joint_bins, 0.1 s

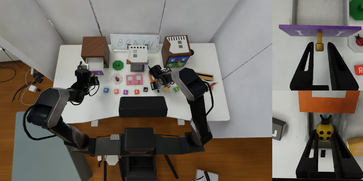R joints 32 126 -67 15 -6 18, 332 -140 27, 17 4 -98, 21 -98 0, 23. L joints -13 97 -31 -28 11 -9, 364 274 152, 72 0 -70, 0 -100 0, 25. Camera -10 8 983, 32 0 -95, -2 -100 0

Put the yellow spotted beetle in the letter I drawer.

128 125 125 134 128 128 26 128 128 128 128 128 128 67
